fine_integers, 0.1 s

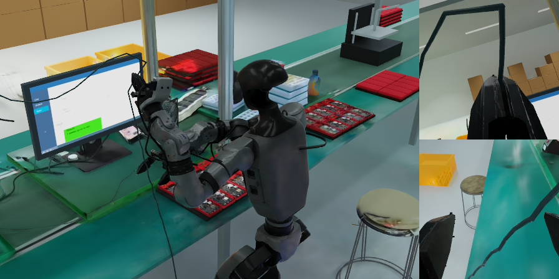R 141 344 238, -11 96 -27, 99 11 0, 80. L 217 315 508, 81 -13 57, 3 -96 -27, 3. Camera -796 1013 958, 64 -61 -47, -69 -72 0
14129,34362,23812,-13131,-14638,-9969,7980,21651,31526,50790,-13516,3462,-26394,282

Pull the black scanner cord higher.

14114,34376,23836,-13125,-14637,-9987,7980,21655,31536,50773,-13513,3467,-26397,0
